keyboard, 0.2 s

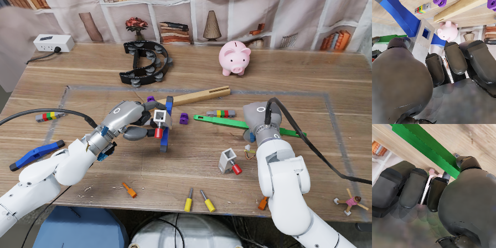R 182 639 394, 14 95 27, -21 30 -93, 16, tips -34 -152 231, -34 -176 231, -9 -140 134, 11 -142 126, 27 -153 114. L -69 630 407, 78 60 16, 9 -37 92, 31, tips -40 149 227, -40 189 228, -13 148 138, 9 151 137, 24 157 119. Camera 786, 0 85 53, 100 0 0

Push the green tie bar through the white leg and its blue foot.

R> a19 r1 w2 q3 l1 x16 L> a2 f1 w1 q1 l1 x31
